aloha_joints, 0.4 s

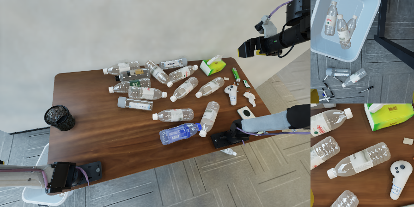R joints -13 77 98 -83 -7 -11, 276 -408 322, 48 1 -88, 0 -100 -1, 94. L joints 78 117 72 -54 11 75, 95 674 3, 15 -18 -97, 6 -98 19, 79. Camera -69 145 687, 43 -23 -87, -24 -96 13
[1.361, 2.042, 1.265, -0.944, 0.186, 1.306, 0.84, -0.226, 1.345, 1.715, -1.451, -0.117, -0.189, 1.00]

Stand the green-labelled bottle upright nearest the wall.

[1.366, 2.055, 1.289, -0.972, 0.201, 1.318, 0.85, -0.226, 1.345, 1.715, -1.451, -0.117, -0.189, 1.00]
